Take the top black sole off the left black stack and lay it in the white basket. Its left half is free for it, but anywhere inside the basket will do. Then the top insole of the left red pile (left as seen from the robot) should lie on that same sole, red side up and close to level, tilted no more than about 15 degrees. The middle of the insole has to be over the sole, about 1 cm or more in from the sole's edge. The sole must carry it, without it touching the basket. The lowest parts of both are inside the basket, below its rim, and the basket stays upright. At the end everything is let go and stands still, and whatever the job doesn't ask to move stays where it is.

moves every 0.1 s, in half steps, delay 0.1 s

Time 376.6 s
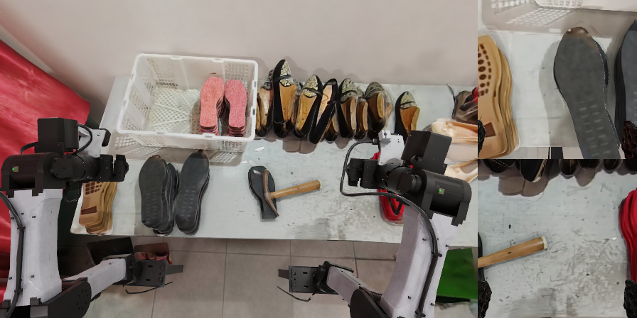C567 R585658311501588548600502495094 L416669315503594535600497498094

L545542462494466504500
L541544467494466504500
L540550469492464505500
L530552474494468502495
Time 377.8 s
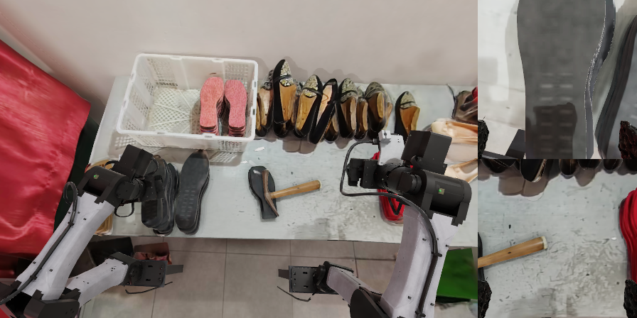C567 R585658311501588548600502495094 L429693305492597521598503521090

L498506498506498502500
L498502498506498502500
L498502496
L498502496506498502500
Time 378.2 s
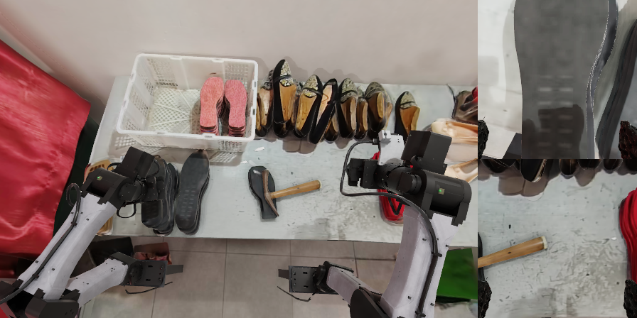C567 R585658311501588548600502495094 L430696306492597521598503521090

L498500496
L496496496
L496492496
L496490494
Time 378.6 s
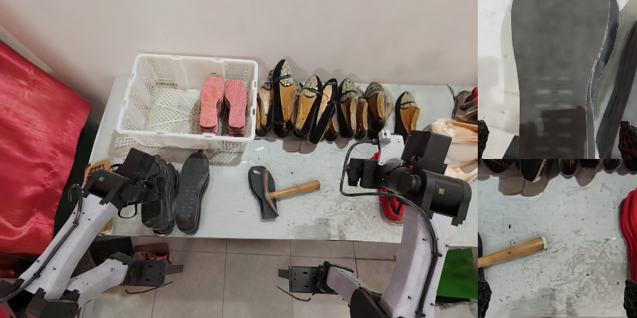C567 R585658311501588548600502495094 L430697306492597522598503521090

L496490494
L495492492
L495492492
L495492492
L496492494
L496492494
L496492494
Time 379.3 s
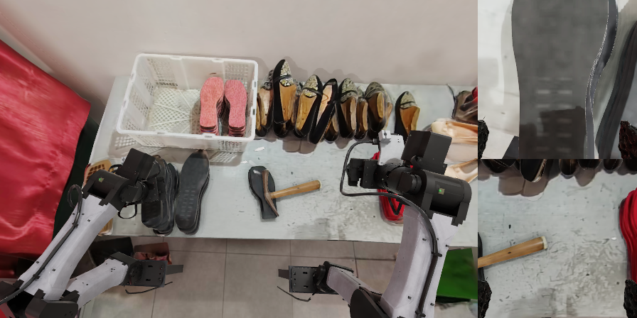C567 R585658311501588548600502495094 L430696306492597523598503521090

L496494494
L496494494
L496494494
L498494494
L498494494
L496494494
L496494494
L496494494
L496496494
L496496494
L496516498
L496536502
L497550508
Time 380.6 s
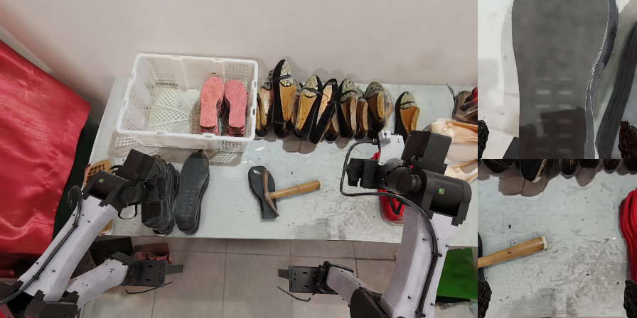C567 R585658311501588548600501495094 L430698305492597523598503521090

L497552516
L498544522
L498538522
L496528520
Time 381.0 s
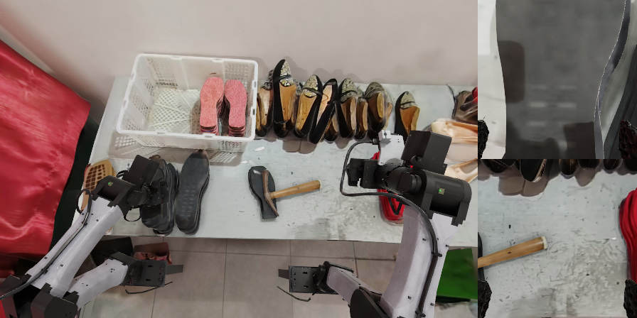C567 R585658311501588548600501495094 L430707306492597523598503521090

L493522517
L493514511
L494508506
L494506504498502502494
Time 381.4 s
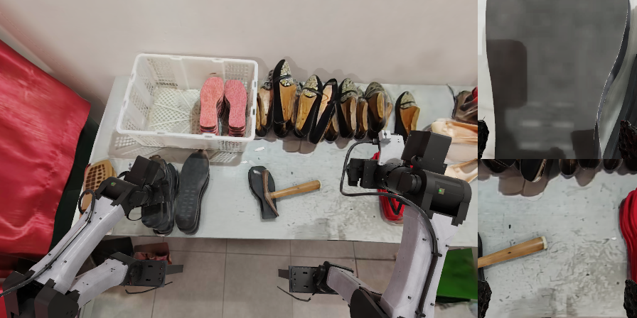C567 R585658311501588548600501495094 L430709307493597525597502522090

L492506503496502502494
L492506501496502502488
L492508501496502502488
L494506500496502502488
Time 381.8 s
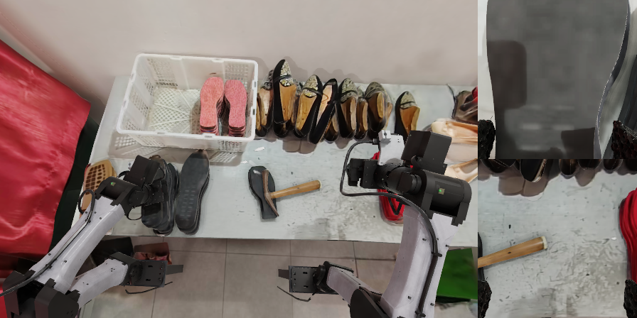C567 R585658311501588548600501495094 L430709308493597525597501522078

L496506500496502502488
L498506498496502502488
L498506498496502502488
L498506498496502502494
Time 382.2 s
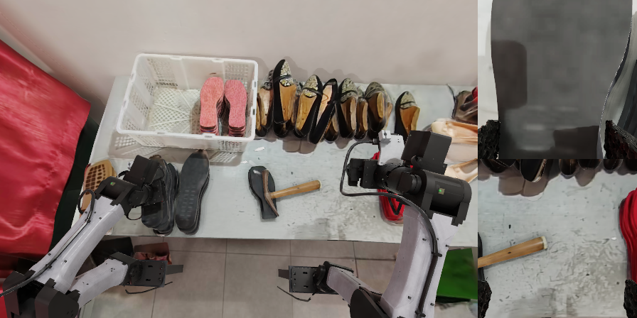C567 R585658311501588548600501495094 L429709308492596525597502523071

L498506498496502502494
L498492500496502502494
L496478500498502502504
L496436504506504502500
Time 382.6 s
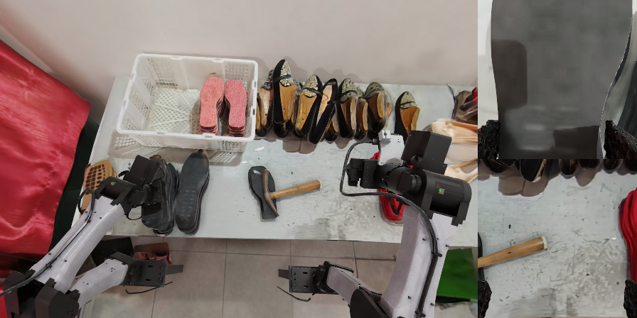C567 R585658311501588548600501495094 L429709308492597525597502522071

L499394508514506503500
L497360516528508504500
L493346517539508505500
L491372507535508505500
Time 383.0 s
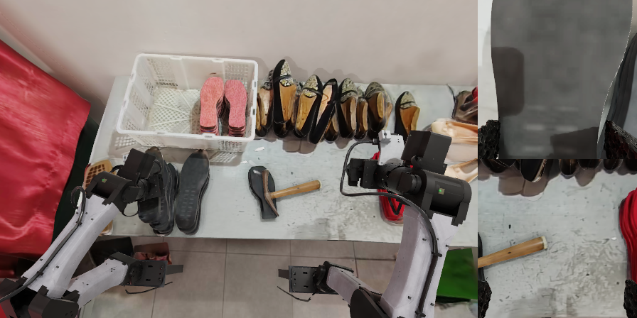C567 R585658311501588548600501495094 L430694311493594534598500521071

L488398501529508506500
L488434499519506507500
L492452499512504505500
L496458498512504503500
